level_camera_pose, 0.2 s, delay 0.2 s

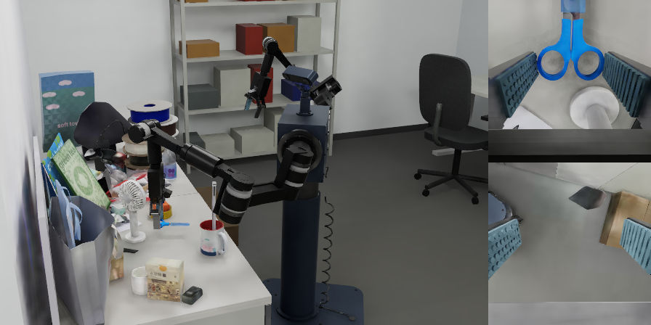R 34 707 2639, -29 96 5, -49 -19 85, 84. L -302 862 1752, 0 100 0, -1 0 -100, 60. Base. Head 50 37. Camera 911, 0 34 94, 100 0 0
R509677910471596505451481585084 L424716688500600500499500400060 B500500500 E500500

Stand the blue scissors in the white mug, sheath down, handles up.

L433695677498600500454499411020 E499500
